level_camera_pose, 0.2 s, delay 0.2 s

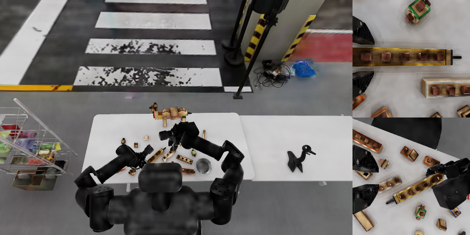R -12 1198 518, -26 96 -9, -33 0 94, 21. L -198 1401 463, 20 96 20, 71 0 -71, 47. Camera 1429, 1 85 53, 100 -2 0
R497799379474596491467500594021 L451850366520596520571500429047

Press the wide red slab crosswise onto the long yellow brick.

R497799379475596492467499594021 L437836364515598514563501423048
